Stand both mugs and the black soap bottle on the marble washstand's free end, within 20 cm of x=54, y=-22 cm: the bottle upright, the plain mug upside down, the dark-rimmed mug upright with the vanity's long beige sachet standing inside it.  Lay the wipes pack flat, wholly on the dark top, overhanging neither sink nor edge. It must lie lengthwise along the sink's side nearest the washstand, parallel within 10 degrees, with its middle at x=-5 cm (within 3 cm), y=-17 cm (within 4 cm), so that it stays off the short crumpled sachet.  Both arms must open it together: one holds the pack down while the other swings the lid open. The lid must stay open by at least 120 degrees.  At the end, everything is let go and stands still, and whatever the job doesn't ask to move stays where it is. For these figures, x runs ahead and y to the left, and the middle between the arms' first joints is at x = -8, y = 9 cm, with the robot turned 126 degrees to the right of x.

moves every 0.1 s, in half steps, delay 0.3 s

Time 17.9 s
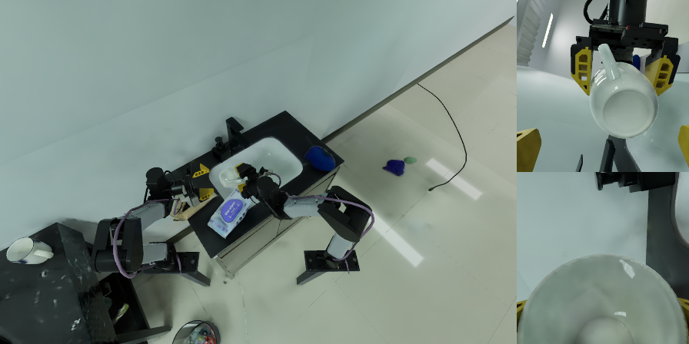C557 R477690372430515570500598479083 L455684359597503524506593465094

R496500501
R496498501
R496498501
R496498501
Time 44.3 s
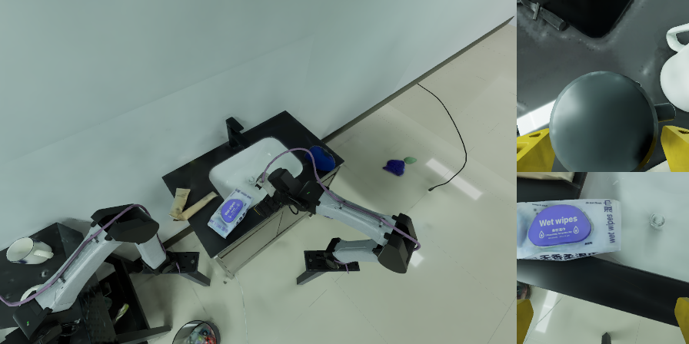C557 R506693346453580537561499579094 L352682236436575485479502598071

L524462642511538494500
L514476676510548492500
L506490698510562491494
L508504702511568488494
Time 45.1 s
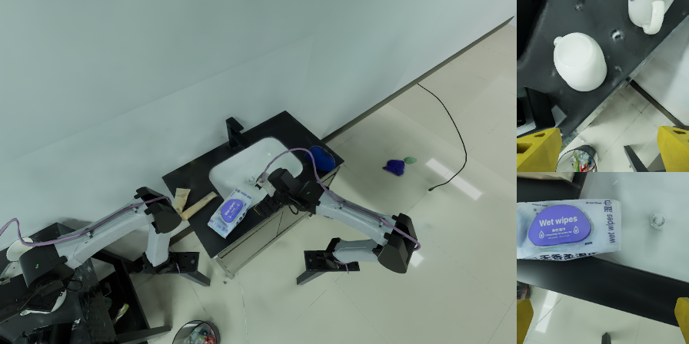C557 R506693346453580537561499579094 L356672278440579515525500597064

L543536661494572487500
L554538651492570490500
L571542639492568494495
L581542631491566499495
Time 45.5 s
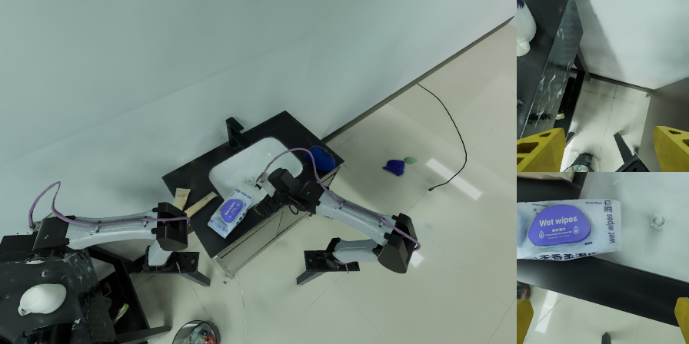C557 R506693346453580537561499579094 L363679314466584542574496568060

L599546615492566501500
L608548603493566504500
L618552583494564506500
L627554572496564506500
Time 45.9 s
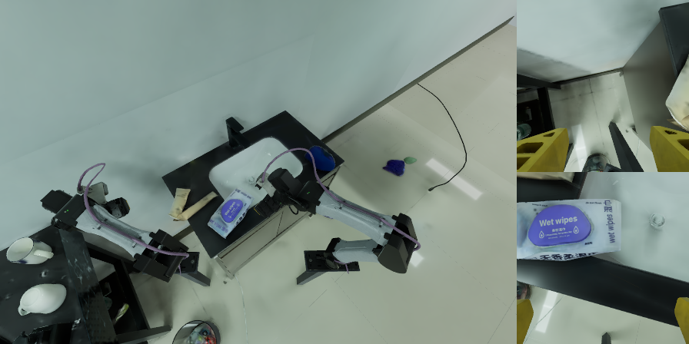C557 R506693346453580537561499579094 L378686334488587547595495532055

L633556557498562507500
L637560552499562509500
L637562545501558508500
L634562548503554508500
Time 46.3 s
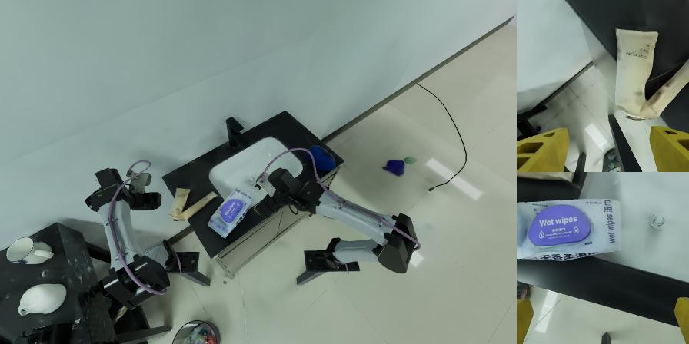C557 R506693346453580537561499579094 L403697345509590542599496487055

L604552548504536507500
L580540545508524504500
L538516540511506503500
L513504534511498501500
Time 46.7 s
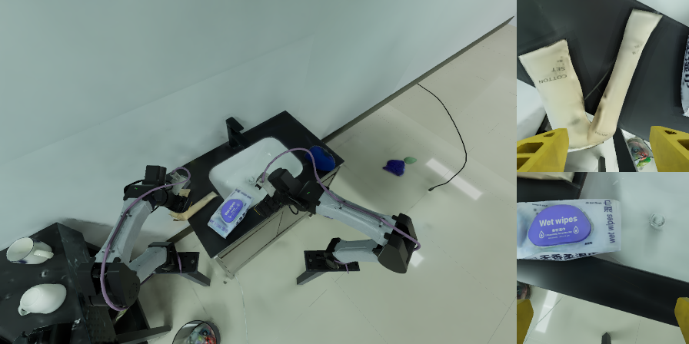C557 R506693346453580537561499579094 L429709349521593531585498448055

L500498525508494499500
L499498517504494501500
L498500513
L497502511
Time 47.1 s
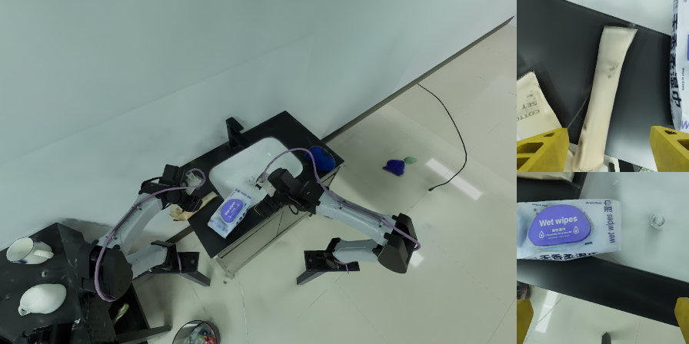C557 R506693346453580537561499579094 L433711352522592533584500446055

L499500509
L500498506
L499498504
hold
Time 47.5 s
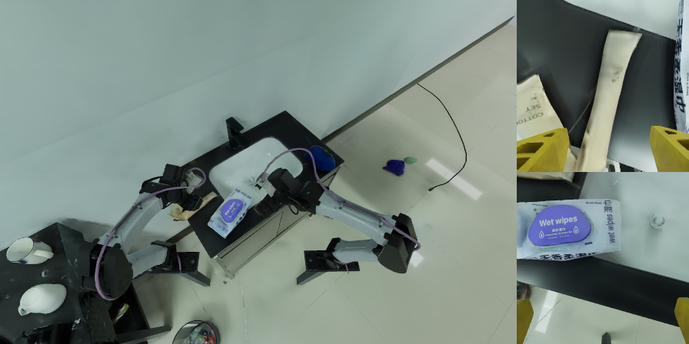C557 R506693346453580537561499579094 L432711353520592534585501447055

hold
hold
L501508502
L503516501
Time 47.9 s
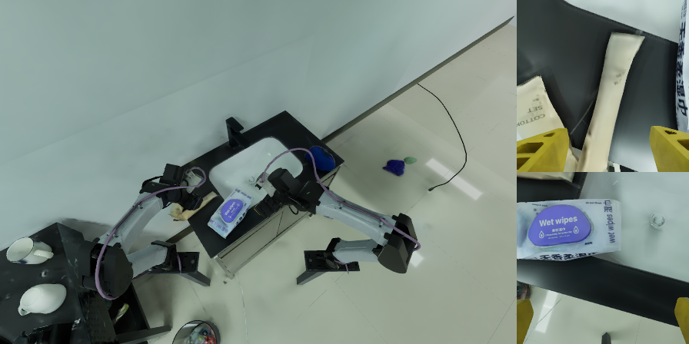C557 R506693346453580537561499579094 L432711354520591535585501448055

L503538501
L502556499498502501500
L504566501
L506562504
L505552509506504498500
L506544511508504497500
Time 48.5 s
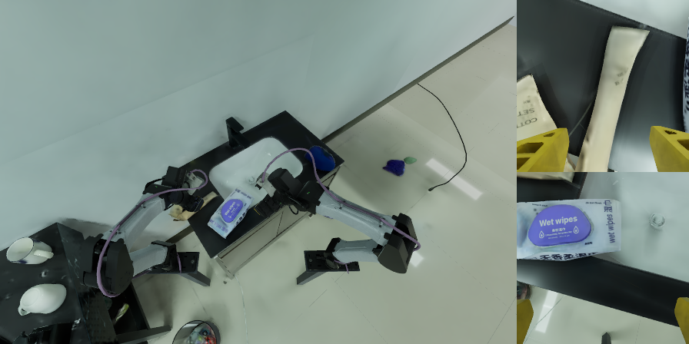C557 R506693346453580537561499579094 L432719353520592533585500448055

L504534511508504497500
L506528511506504498500
L505522509506504498500
L504520505
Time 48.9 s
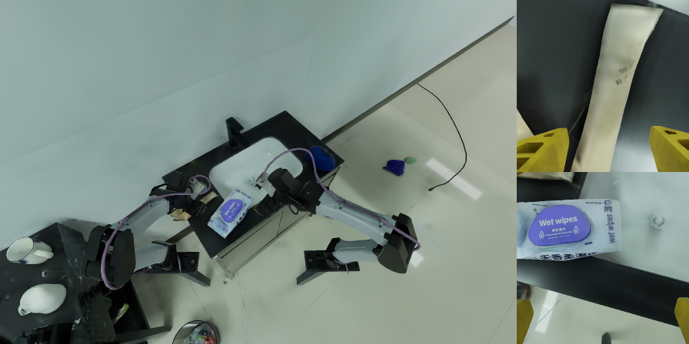C557 R506693346453580537561499579094 L432727353520592533585500448055

L503518501
L502518499
L504516499
L501516497
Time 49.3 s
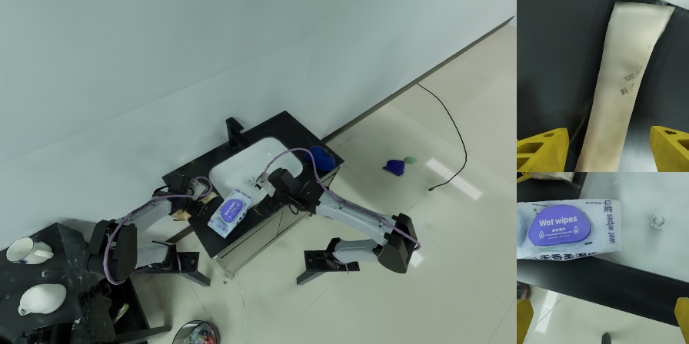C557 R506693346453580537561499579094 L433730355520592535585501448055

L501514497
L501514496
L503510495
L503508495
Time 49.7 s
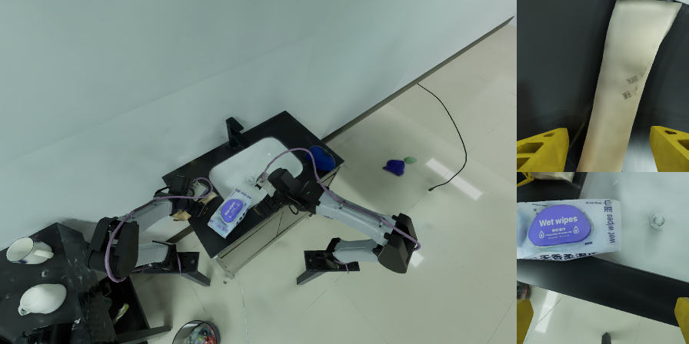C557 R506693346453580537561499579094 L433732355521591535585501447055

L503506495
L500506494
L502506493
L502506493
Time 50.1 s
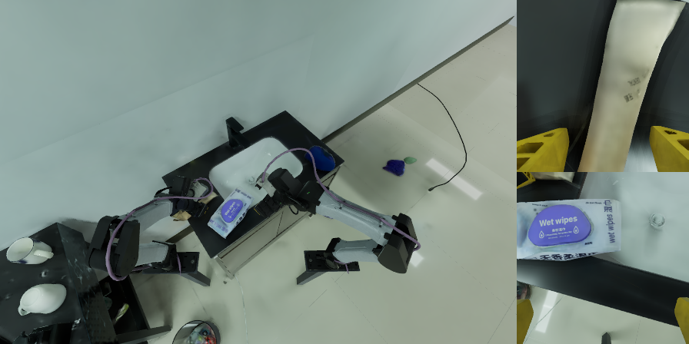C557 R506693346453580537561499579094 L433732355521591536585501447055

L503504495
hold
hold
hold
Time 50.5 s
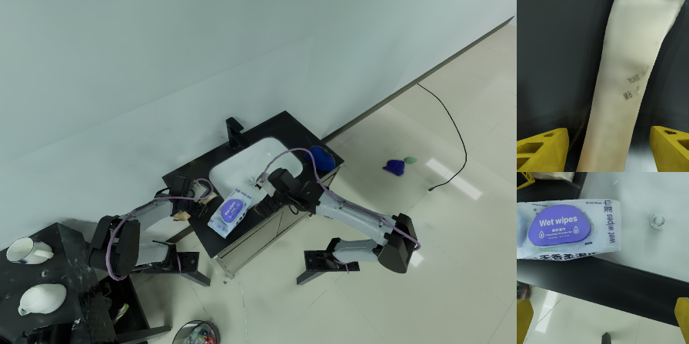C557 R506693346453580537561499579094 L433733355521591535584501447055

hold
L500500500497500499460
L500500500498500501460
L500500500500500500477
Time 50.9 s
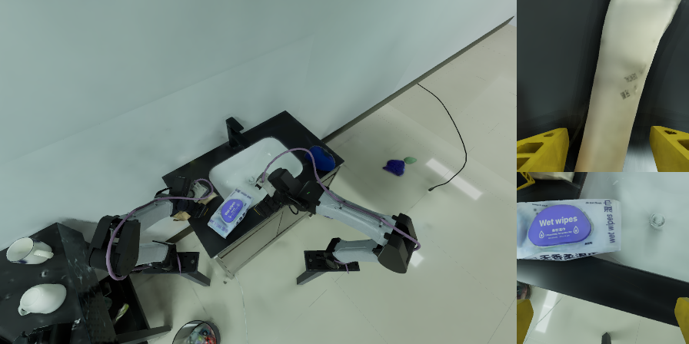C557 R506693346453580537561499579094 L433733354521591535584501446055

L500498500500500500486
L498500501500500500486
L498500501500500500486
L500498500
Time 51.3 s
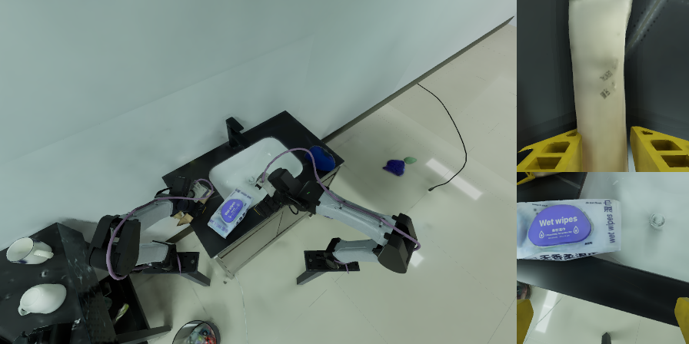C557 R506693346453580537561499579094 L433733354522591534584500446029

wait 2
L500500500
L500490500
L500482500
L500456500
L498428501
L487400511501488496490
L475386513499476490490
L446392514489452480490
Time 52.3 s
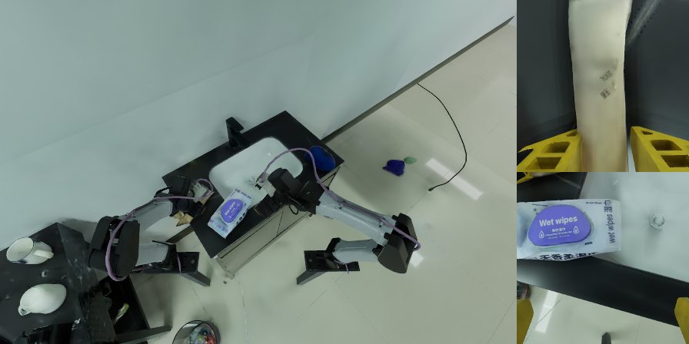C557 R506693346453580537561499579094 L433730354522592533584500445029

L427402509482434472490
L413410504480422465490
L413414497481418460490
L415416490481416456490
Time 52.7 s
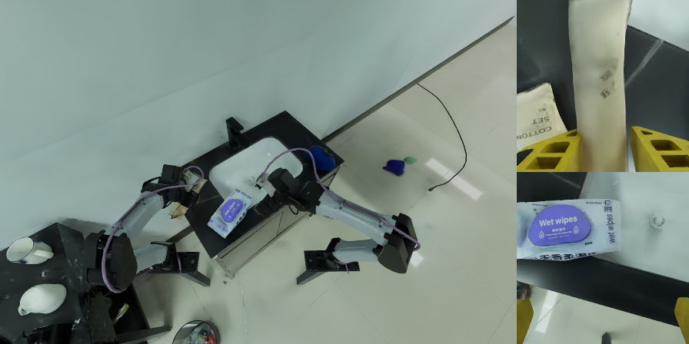C557 R506693346453580537561499579094 L423710360521590539594492467029

L417418485482416453490
L419422478486416450490
L420426474488416449490
L422426469489416447490
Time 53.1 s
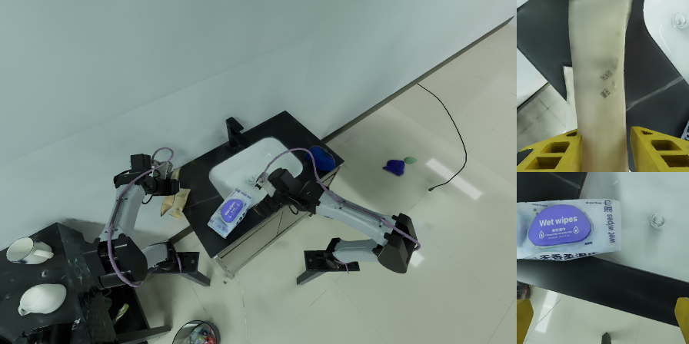C557 R506693346453580537561499579094 L406697361519588544596473512029

L424426466493416446490
L428428461495418447490
L431432456497418446490
L435434450501418445490
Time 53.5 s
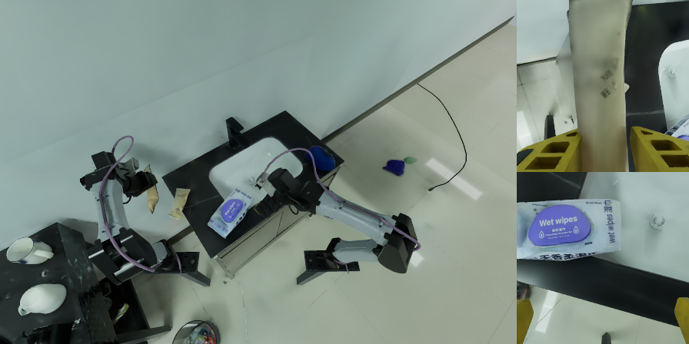C557 R506693346453580537561499579094 L389685356517585550572455552029

L434436448505418444490
R490506501491510499500 L438438445506418443490
R480512502483522499500 L438438445511418444490
R455524504469544495500 L439440444513418443490
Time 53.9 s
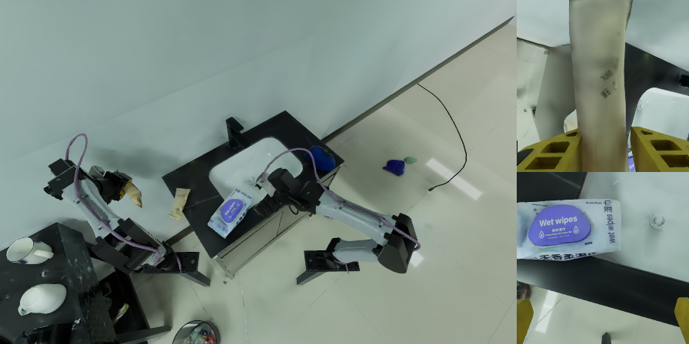C557 R506693346453580537561499579094 L376677349512581557536443574029

R437530506460564492500 L438444445517418444490
R427536507459582490500 L436446447522420444490
R431544508458596488500 L432450449524420444490
R439550507466604486500 L428452448528420444490
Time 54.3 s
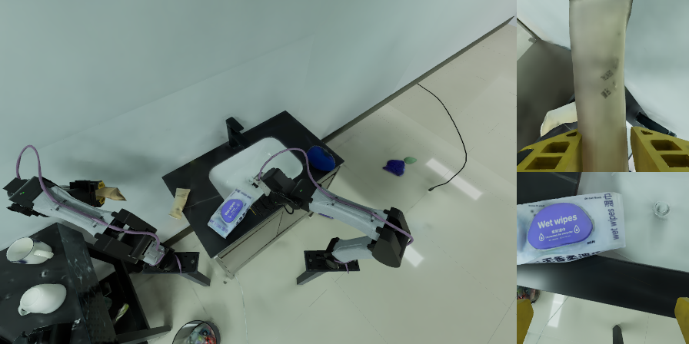C557 R498697347462587532574508566094 L361668337502575566482435574029

R443552506471610482500 L424452447532420445490
R445556506480612479500 L420454442536422444490
R447560505488614477500 L415454442540422443490
R453562505498614475500 L408456438544426441490
